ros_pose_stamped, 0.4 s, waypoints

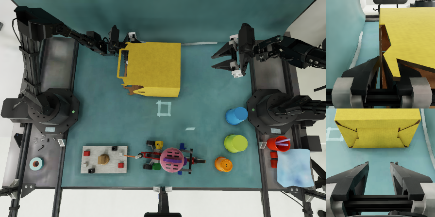R 175 -206 152, 2 81 -58, 100 -3 0, 33. L 276 67 60, -3 -100 0, -100 3 -1, 2. Camera -152 -1 784, 21 0 -98, 0 -100 0
right_pose: {position: {x: 0.1747, y: -0.2058, z: 0.1517}, orientation: {x: -0.639, y: -0.618, z: -0.328, w: 0.320}}
right_gripper: {position: 0.0326}
left_pose: {position: {x: 0.2764, y: 0.0672, z: 0.0605}, orientation: {x: 0.491, y: -0.508, z: 0.496, w: 0.505}}
left_gripper: {position: 0.0025}

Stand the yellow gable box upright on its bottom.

right_pose: {position: {x: 0.1749, y: -0.2061, z: 0.1516}, orientation: {x: -0.640, y: -0.617, z: -0.327, w: 0.320}}
right_gripper: {position: 0.0340}
left_pose: {position: {x: 0.2673, y: 0.0832, z: 0.1020}, orientation: {x: 0.629, y: -0.458, z: 0.442, w: 0.446}}
left_gripper: {position: 0.0000}
